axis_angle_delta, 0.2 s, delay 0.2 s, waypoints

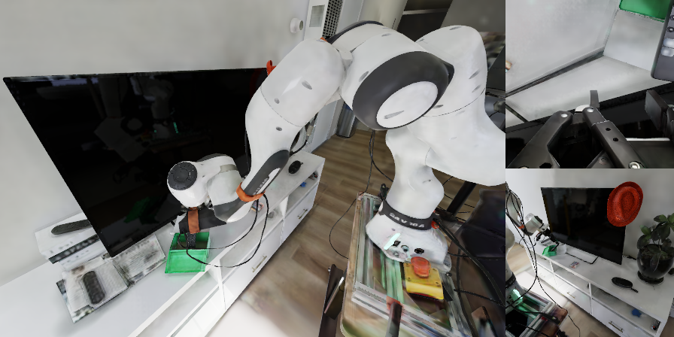R 621 223 148, 34 -42 -84, 70 71 -7, 50. Camera 199 598 678, 41 -74 -53, -86 -50 3

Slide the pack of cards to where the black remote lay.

position: -2.9 -6.7 -0.5; rotation: 0.34 0.53 0.78 15.1; gripper: 6.2
